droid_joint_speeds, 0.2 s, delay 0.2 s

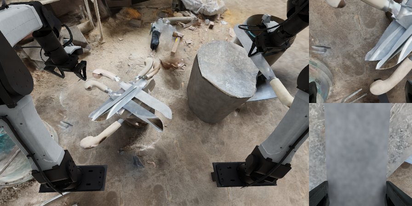R joints -17 124 122 -76 -6 -20, 449 -422 403, 23 4 -97, 6 -100 -3, 59. L joints 10 119 102 -77 2 21, 377 359 340, -7 -6 -100, -19 -98 7, 97. Camera -23 45 820, 49 -4 -87, -3 -100 3

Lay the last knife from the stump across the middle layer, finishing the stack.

[0.00, 0.00, 0.02, -0.02, 0.00, 0.00, 0.82, 0.06, 0.02, 0.10, -0.09, 0.00, 0.01, 0.00]
